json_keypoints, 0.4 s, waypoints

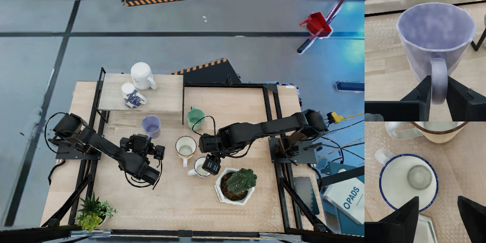R -59 -107 156, -2 23 -97, 90 -42 -11, 38. L 16 172 134, 81 -17 -57, -21 -98 -1, 12. Camera -288 16 1037, 40 0 -92, 2 -100 0
{"right": {"points": [-56.9, -134.1, 272.5, -85.0, -94.8, 158.9, -32.6, -119.2, 152.4]}, "left": {"points": [-81.1, 192.0, 202.4, 12.3, 156.4, 134.0, 18.8, 187.8, 134.2]}}

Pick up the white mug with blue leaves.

{"right": {"points": [-59.2, -136.0, 263.7, -87.8, -97.9, 149.7, -35.4, -122.8, 143.2]}, "left": {"points": [-77.3, 187.6, 195.7, 17.8, 159.7, 127.4, 21.6, 179.4, 127.5]}}
